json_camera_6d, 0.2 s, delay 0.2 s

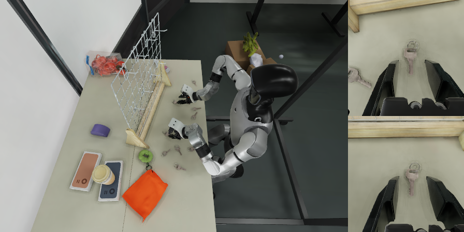R 31 -98 1047, -80 11 59, 26 -82 51, 36. L -16 87 932, -64 11 76, 44 -76 48, 37. Camera 885, 0 -52 -85
{"right": {"position": [0.031, -0.098, 1.047], "rotation": [-0.536, -0.566, -0.626, 0.264, -0.817, 0.512], "gripper": 0.036}, "left": {"position": [-0.016, 0.087, 0.932], "rotation": [-0.634, -0.635, -0.441, 0.435, -0.765, 0.475], "gripper": 0.037}}

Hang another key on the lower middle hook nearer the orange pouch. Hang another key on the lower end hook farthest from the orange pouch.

{"right": {"position": [0.034, -0.096, 1.048], "rotation": [-0.543, -0.562, -0.624, 0.261, -0.820, 0.510], "gripper": 0.037}, "left": {"position": [-0.016, 0.090, 0.932], "rotation": [-0.645, -0.628, -0.436, 0.427, -0.769, 0.476], "gripper": 0.037}}
